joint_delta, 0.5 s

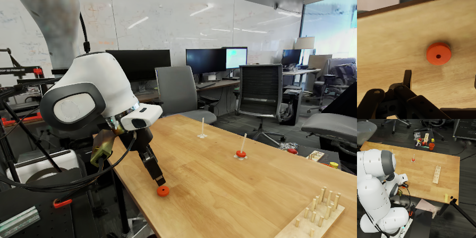R joints 25 16 -3 -168 29 202 5, 380 53 67, 32 -7 -95, 20 98 -1, 71. Camera 206 -346 367, 51 80 -30, 84 -55 -5

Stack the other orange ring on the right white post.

R483517516501484517525501
